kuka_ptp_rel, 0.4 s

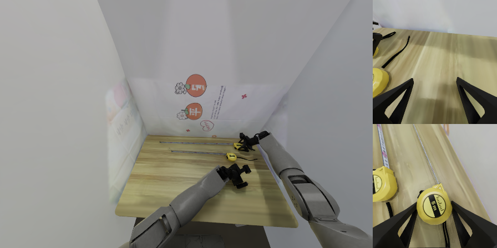R joints -35 -26 10 39 26 1 73, 700 -386 25, 21 53 -82, 92 -39 -2, 69. L joints 19 3 -57 -75 0 24 30, 445 -312 44, 13 -81 -57, -99 -16 -1, 89. Torso joints -228. Base. Camera 158 61 800, 72 0 -69, 0 -100 0

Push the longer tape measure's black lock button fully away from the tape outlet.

R: PTP_REL {A1 -0.03, A2 0.05, A3 0.17, A4 -0.11, A5 0.18, A6 -0.06, A7 -0.29}
R: GRIP(88.0)
L: GRIP(89.1)
